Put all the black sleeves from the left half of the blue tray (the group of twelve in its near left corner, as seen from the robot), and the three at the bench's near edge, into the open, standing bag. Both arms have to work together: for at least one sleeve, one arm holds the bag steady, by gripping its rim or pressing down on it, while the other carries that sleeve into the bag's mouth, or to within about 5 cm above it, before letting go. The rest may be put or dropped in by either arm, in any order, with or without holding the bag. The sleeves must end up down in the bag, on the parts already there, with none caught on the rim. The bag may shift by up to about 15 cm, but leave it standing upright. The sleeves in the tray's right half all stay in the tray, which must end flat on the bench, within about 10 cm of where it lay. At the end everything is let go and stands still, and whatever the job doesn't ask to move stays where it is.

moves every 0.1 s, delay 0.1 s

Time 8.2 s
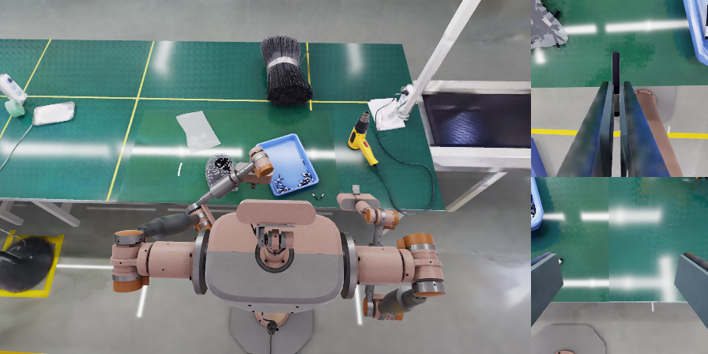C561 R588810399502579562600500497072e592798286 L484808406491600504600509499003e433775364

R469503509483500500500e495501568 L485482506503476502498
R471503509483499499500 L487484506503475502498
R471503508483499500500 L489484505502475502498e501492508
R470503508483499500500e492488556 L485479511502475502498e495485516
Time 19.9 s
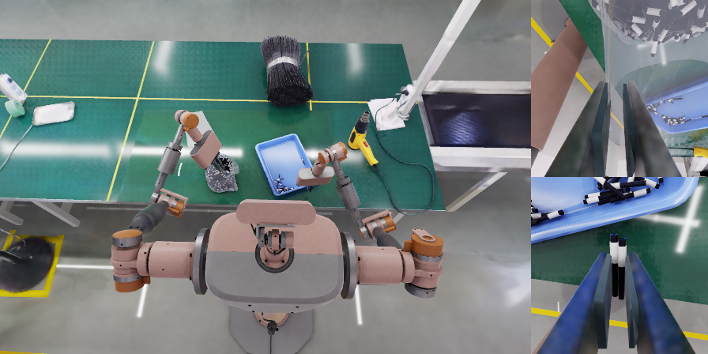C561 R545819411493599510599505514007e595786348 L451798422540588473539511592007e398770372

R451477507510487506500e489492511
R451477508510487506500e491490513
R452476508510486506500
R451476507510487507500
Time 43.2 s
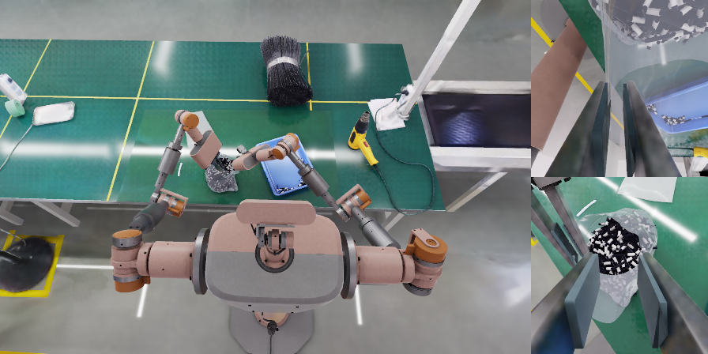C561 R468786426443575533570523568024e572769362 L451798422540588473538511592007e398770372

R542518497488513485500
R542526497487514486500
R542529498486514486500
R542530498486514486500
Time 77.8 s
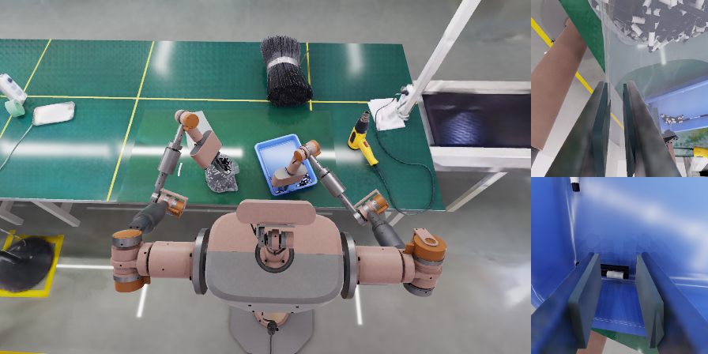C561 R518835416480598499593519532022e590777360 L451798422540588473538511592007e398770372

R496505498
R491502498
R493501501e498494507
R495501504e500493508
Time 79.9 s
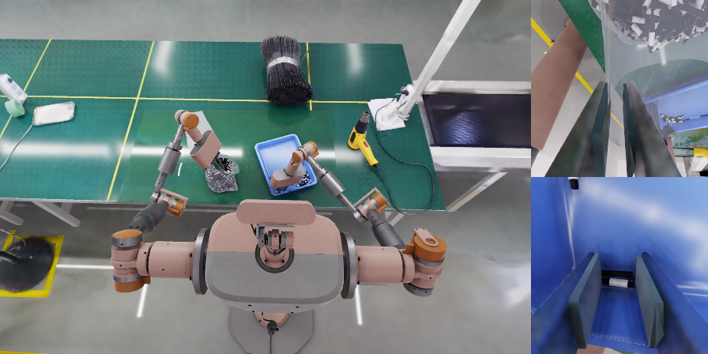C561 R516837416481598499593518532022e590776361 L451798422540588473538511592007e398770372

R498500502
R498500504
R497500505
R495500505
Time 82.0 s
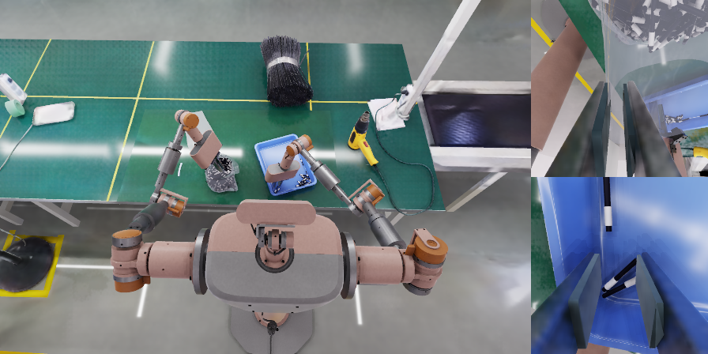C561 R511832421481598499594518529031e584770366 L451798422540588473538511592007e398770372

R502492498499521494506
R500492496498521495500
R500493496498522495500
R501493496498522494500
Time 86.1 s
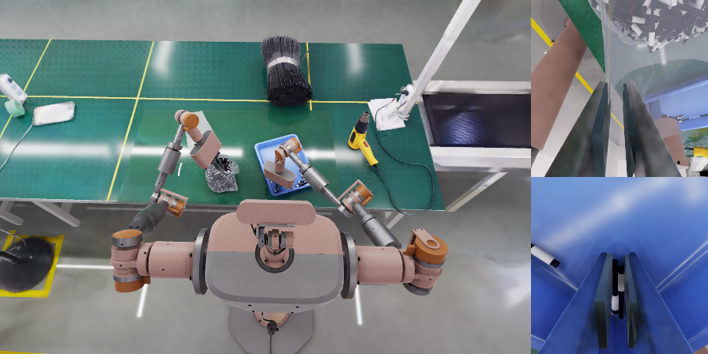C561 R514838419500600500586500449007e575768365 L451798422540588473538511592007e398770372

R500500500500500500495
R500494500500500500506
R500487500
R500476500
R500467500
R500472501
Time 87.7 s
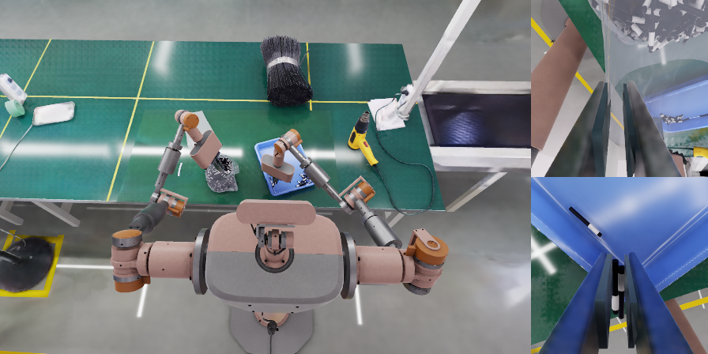C561 R510822419497600504589505455007e576765367 L451798422540588473538511592007e398770372

R465466507511483512500
R465465507512482512500
R465465508512483513500
R464465507512483513500
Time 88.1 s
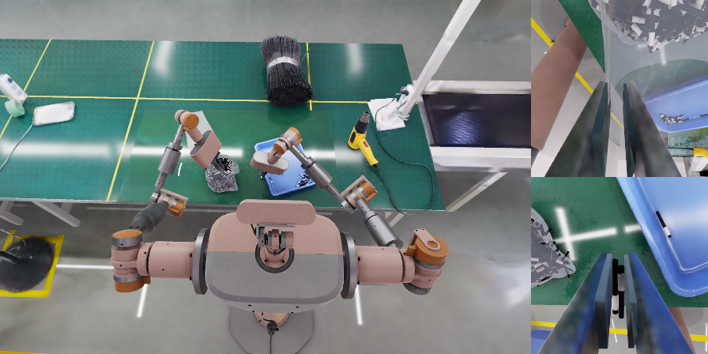C561 R495808423477596518595526482007e577765368 L451798422540588473538511592007e398770372

R465465507512483512500
R465465507512483512500
R465468507511483513500
R465471507511483513500
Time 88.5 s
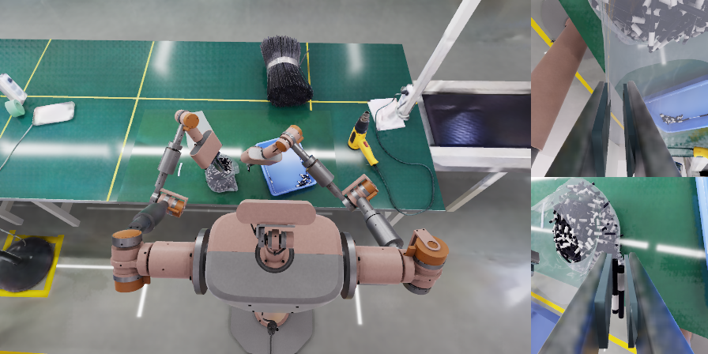C561 R478792427452584526587545518007e578764369 L451798422540588473538511592007e398770372

R464485508511483512500
R463498508511483512500
R470509507508488510500
R476516505505491507500
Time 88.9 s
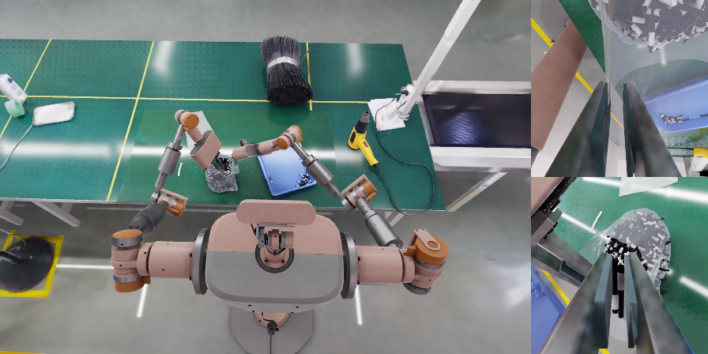C561 R465786431433570525572552546007e577764369 L451798422540588473538511592007e398770372

R487511502502495503514
R497503501499500501512
hold
hold
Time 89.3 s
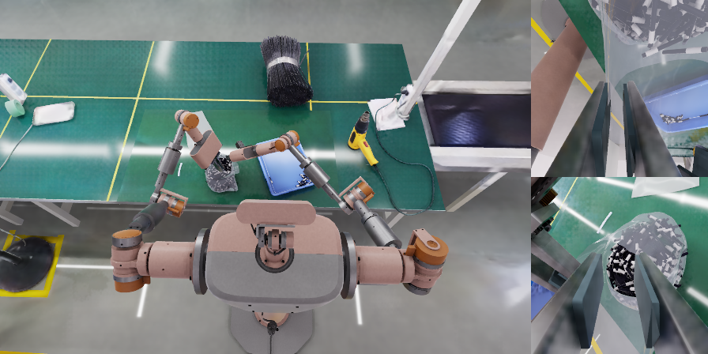C561 R459790433427565522565554554019e575766367 L451798422540588473538511592007e398770372

hold
hold
hold
hold
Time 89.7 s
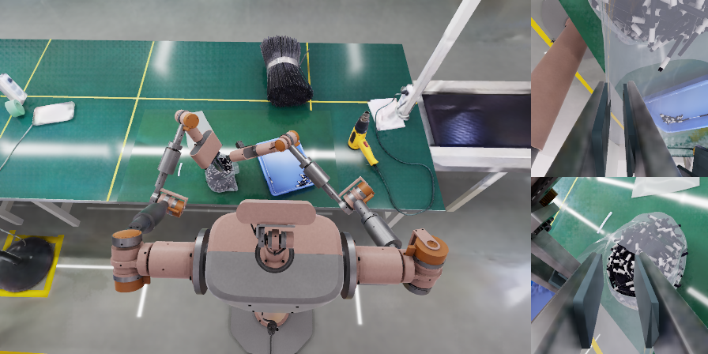C561 R459790433427565522565554554019e575766367 L451798422540588473538511592007e398770372

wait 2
R511496496 L500500500500500500520
R522491494 L500500500500500500520
R537488493 L500500500500500500505
R547487492
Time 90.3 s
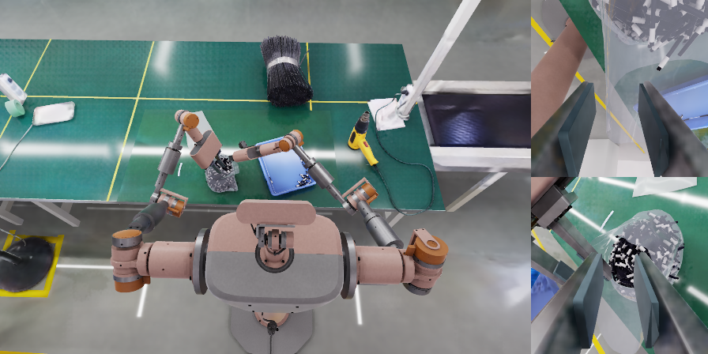C561 R464787430427565522564554554019e580767367 L451798422540588473538511592027e398769373

R553493495502498494500 L495489503
R554499498503496489500 L490477506
R554503501503496488500 L498478507503507500500
R554505502502496488500 L506483506506514499500
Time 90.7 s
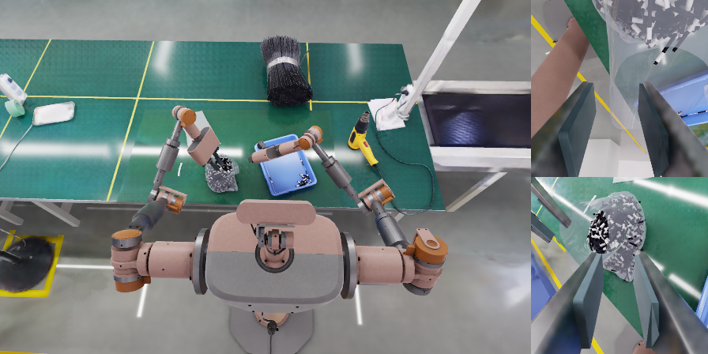C561 R483785427432570521567548556019e593770368 L449794423539588473539511592027e398767374

R554507502502495487500 L516492503508519499500
R554507502502495487500e521499501 L522498501509522499500
R554507502502496488500e518502498 L525500500509523499529
R554506502502497489500 L525500501510523499529
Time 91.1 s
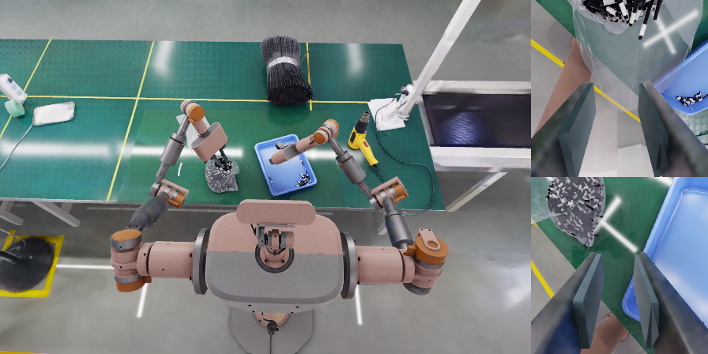C561 R509788427447583518570532563019e605767371 L456790424533590473566498575037e400762379

R554507502502496488500 L525500501510523499510
R555507502502496487500 L525500500509523499500
R555507502502496487500e518501497 L525500500509523499500
R554507502502496488500e516504494 L525500501510523499500
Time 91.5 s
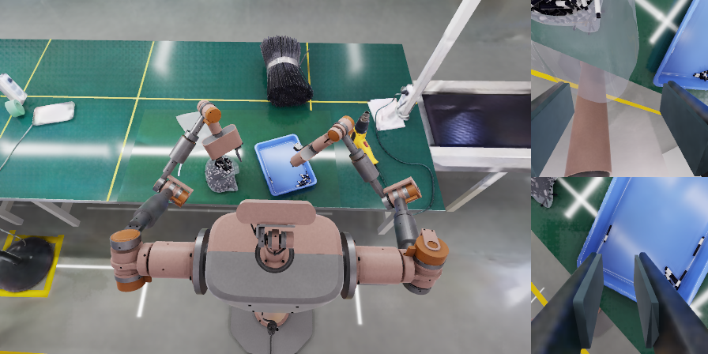C561 R532791427462591517571517569019e616765370 L466790424526593476588487546056e405758382

R552507501502497489500 L525500501510523499500
R552507501502496488500 L525501500510523500500
R543505501502497490500 L524502501510523500500e505488508
R533503502501498493500e508504494 L523503501510523499500e502487508
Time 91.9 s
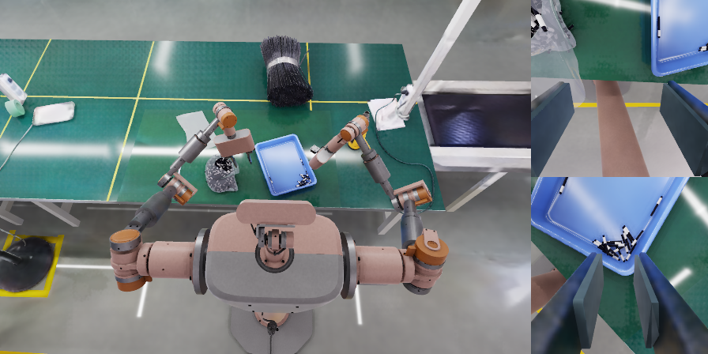C561 R553794426476596517568504573019e623765369 L477790424520596482598481510056e410755385

R517502501501499496500e497507494 L520505502510523499500
R503501500 L519506502509523499500
L521509503509522499500
L524512503510522499500
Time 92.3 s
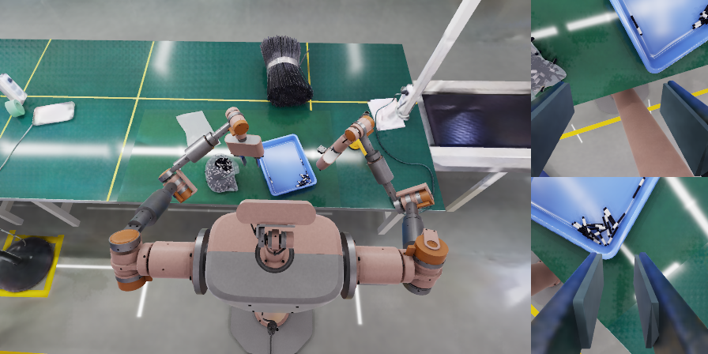C561 R560794427481597518567499574019e625766367 L485792425518598489594480472056e412751387

L524516504510523499500
Re492506497 L523519505509523499500
Re490507496 L520523505509522499500
L518525505510522499500
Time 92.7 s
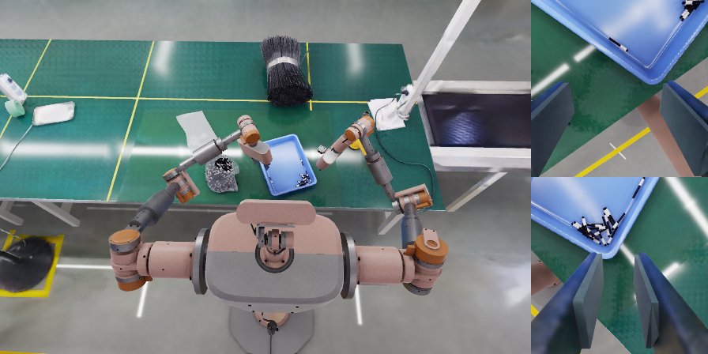C561 R560794427481597518567499574019e624767367 L494798427518598497580484442056e415750387

L517526505510523499500
L517526506509523499500e511517489
L514531505508520499500e512523485
Re491506497 L513537502507517499500
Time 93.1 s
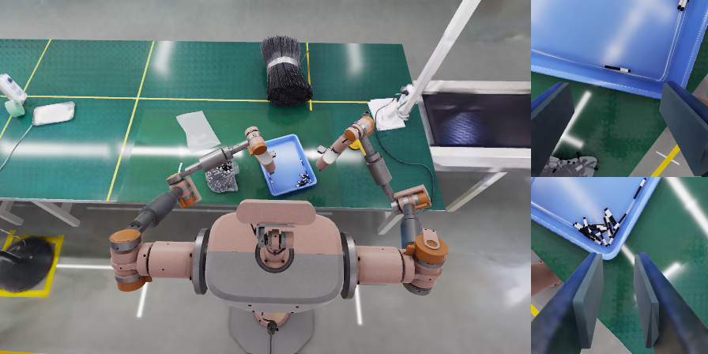C561 R559794427481596518567499574019e623768366 L501808429519598505552494415056e418754385

Re491506497 L507535501505511499500
L501533500502505500500
L499519499e506515488
L500506499e506511491
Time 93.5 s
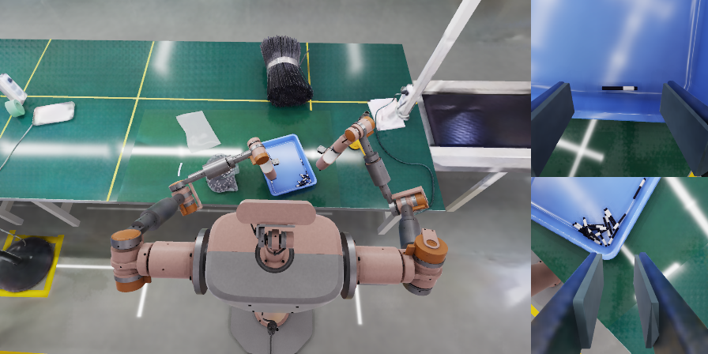C561 R559794427481596518567499574019e621769366 L505823430522597509536500407056e419761380

hold
hold
hold
hold
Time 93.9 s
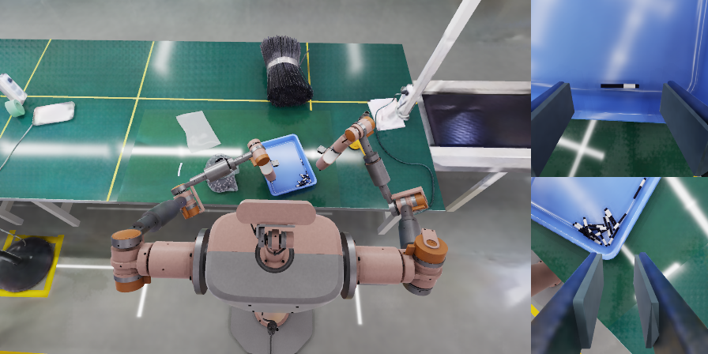C561 R559794427481596518567499574019e621769366 L505824430522597509536500407056e421764378

hold
L501505500500501500500
L503511500
L503514500500501499500
L502512499e506511490
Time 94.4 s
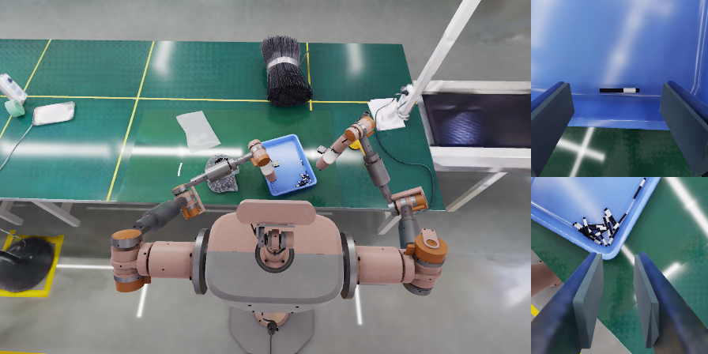C561 R559794427481596518567499574019e621769366 L505826430522597509536500407056e421764378

L501513499e508511489
L502514499
L501515499
L501511500
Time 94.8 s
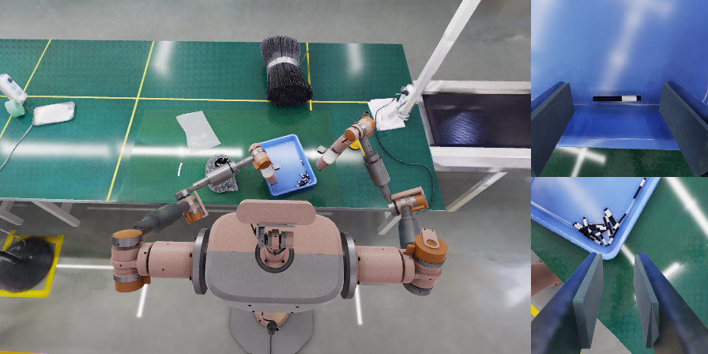C561 R559794427481596518567499574019e621769366 L506832430523597509535500406056e423768375

L500510499
L500511500
L500508500e504505494
L500505500e504505495
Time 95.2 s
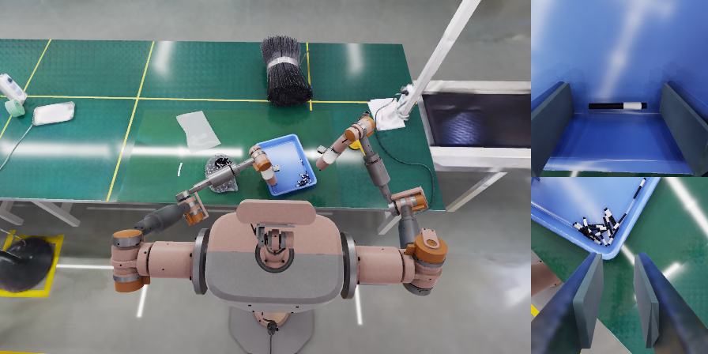C561 R559794427481596518567499574019e621769366 L506836430523597509535500406056e424769373

L501502499500500500494
L500501499500501500494
L499501500500500500489
L499500500500500500489
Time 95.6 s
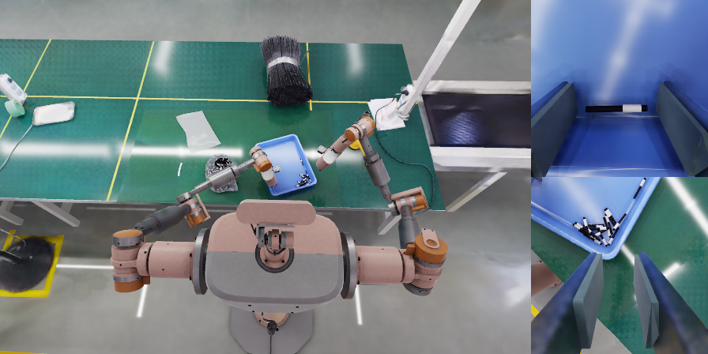C561 R559794427481596518567499574019e621769366 L506837430523597509534500406049e425770372

L500500500500500500489
L500500500500500500489
L500500500500500500489
L500500500500500500494
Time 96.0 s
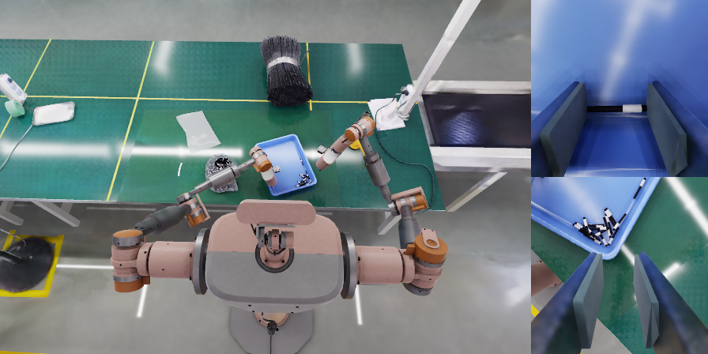C561 R559794427481596518567499574019e621769366 L506837430523597509534500406038e425770372

L500500500500500500494
L501494500500500500494
L502488501500500500504
L502491501
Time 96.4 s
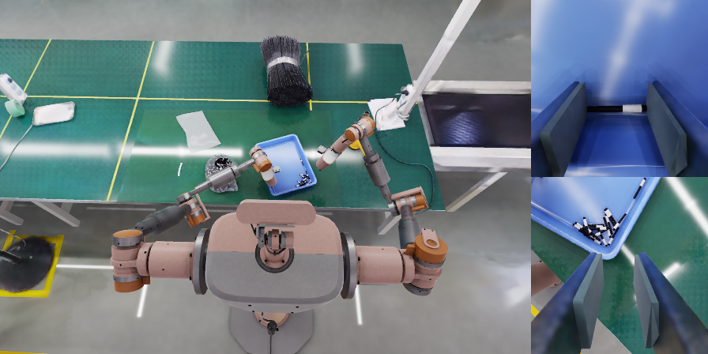C561 R559794427481596518567499574019e621769366 L506837429523597508534500406038e425770372

L502490501
L501487501
L502485501
L502485501
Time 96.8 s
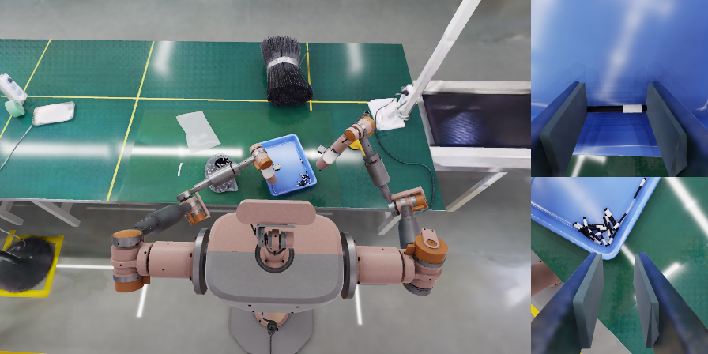C561 R559794427481596518567499574019e621769366 L507832430523597508534500406038e425768374

L501485500
L501491500
L501491501
L500488500
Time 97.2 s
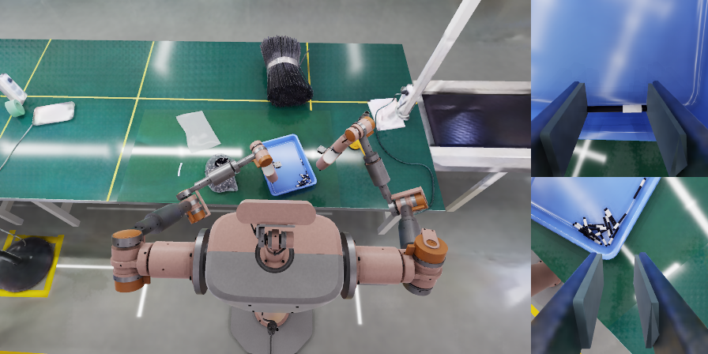C561 R559794427481596518567499574019e621769366 L507827430523597509534500406038e425767375

L500491501
L500497501
hold
hold
